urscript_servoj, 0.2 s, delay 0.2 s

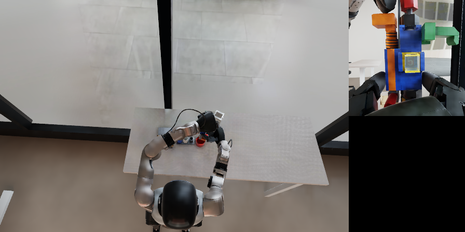R joints -35 -14 -21 27 11 20 27, 398 -121 225, 18 95 27, 98 -19 1, 52, tips -14 48 130, -15 109 127, -47 42 59. L joints -102 16 -68 36 32 -13 -6, 378 -124 332, 56 -7 -82, 6 -99 13, 0, tips 3 81 120, 4 86 125, 45 42 56. Camera -99 14 1254, 48 3 -88, 6 -100 1
servoj([-0.6054, -0.2361, -0.3611, 0.4705, 0.1865, 0.3467, 0.4721]) # right
rq_move(115) # right
set_thumb([-0.014, 0.048, 0.130]) # right
set_index([-0.015, 0.109, 0.127]) # right
set_middle([-0.047, 0.042, 0.059]) # right
servoj([-1.7829, 0.2736, -1.1824, 0.6318, 0.5651, -0.2292, -0.1010]) # left
rq_move(255) # left
set_thumb([0.003, 0.081, 0.120]) # left
set_index([0.004, 0.086, 0.125]) # left
set_middle([0.045, 0.042, 0.056]) # left

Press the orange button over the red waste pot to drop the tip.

servoj([-0.5925, -0.2345, -0.3674, 0.5682, 0.1736, 0.2668, 0.4790]) # right
rq_move(158) # right
set_thumb([-0.014, 0.049, 0.130]) # right
set_index([-0.015, 0.110, 0.127]) # right
servoj([-1.7571, 0.2864, -1.2037, 0.5998, 0.6128, -0.2070, -0.0492]) # left
set_index([0.004, 0.087, 0.125]) # left
